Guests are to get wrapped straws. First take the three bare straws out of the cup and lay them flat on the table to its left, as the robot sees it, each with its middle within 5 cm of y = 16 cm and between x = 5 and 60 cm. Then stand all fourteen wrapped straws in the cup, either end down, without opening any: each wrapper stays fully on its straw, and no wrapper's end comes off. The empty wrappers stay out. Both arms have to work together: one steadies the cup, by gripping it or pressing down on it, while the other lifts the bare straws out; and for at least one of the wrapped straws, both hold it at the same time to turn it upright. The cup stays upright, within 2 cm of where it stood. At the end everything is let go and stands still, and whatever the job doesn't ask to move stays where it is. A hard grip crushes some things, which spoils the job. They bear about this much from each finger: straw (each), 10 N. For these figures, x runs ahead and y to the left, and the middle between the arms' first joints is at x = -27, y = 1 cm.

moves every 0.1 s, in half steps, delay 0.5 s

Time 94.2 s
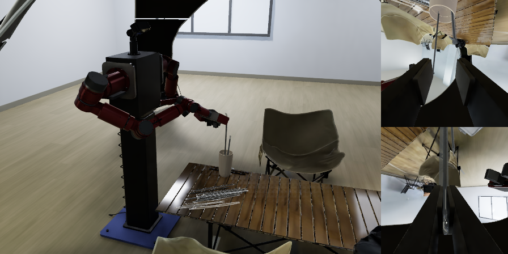C520 R550665704565550558433501575004e443641639 L541670738548521415584515551031e470661855

R498534501
R501520502
R500508500
hold
hold
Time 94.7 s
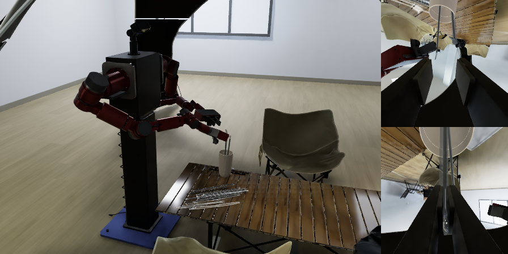C520 R550683704564553556433501575004e441642643 L541670738548521415584515551031e470661855

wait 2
R499502498500500500510
R497502499500500500510
R479492482
R462484467
R446496445482490492500
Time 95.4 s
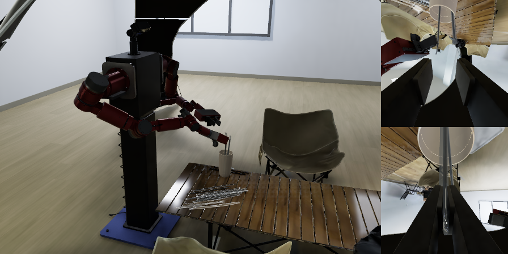C520 R550685705563553556433501574004e440643643 L541670738548521415584515551031e470661855

R433502433465480485500
R424520421440466477500
R420534415420454468500
R419540408415450465500
R418542411415448467500
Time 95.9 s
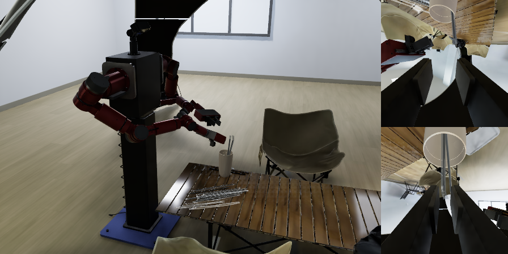C520 R541683697562556555429511570014e433649633 L541670738548521415584515551031e470661855

R423548413421442471500e450506422
R426556414423436475500e449498421
R432560419428430479500
R435566417431426485500
R442570417433422491500
